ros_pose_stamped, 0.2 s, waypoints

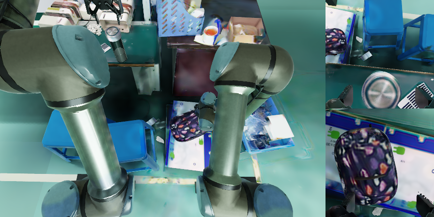R 450 -223 495, -1 0 -100, -99 -17 1, 87. L 715 267 1034, -18 3 -98, -9 99 4, 88. Camera 71 7 1531, 40 1 -91, 1 -100 -1
right_pose: {position: {x: 0.4502, y: -0.2225, z: 0.4947}, orientation: {x: 0.763, y: -0.646, z: -0.003, w: 0.003}}
right_gripper: {position: 0.0871}
left_pose: {position: {x: 0.7153, y: 0.2672, z: 1.0345}, orientation: {x: 0.049, y: -0.995, z: -0.017, w: 0.087}}
left_gripper: {position: 0.0876}

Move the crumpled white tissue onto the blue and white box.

right_pose: {position: {x: 0.4479, y: -0.2026, z: 0.4789}, orientation: {x: 0.764, y: -0.645, z: -0.003, w: 0.004}}
right_gripper: {position: 0.0636}
left_pose: {position: {x: 0.7151, y: 0.2672, z: 1.0349}, orientation: {x: 0.049, y: -0.995, z: -0.017, w: 0.083}}
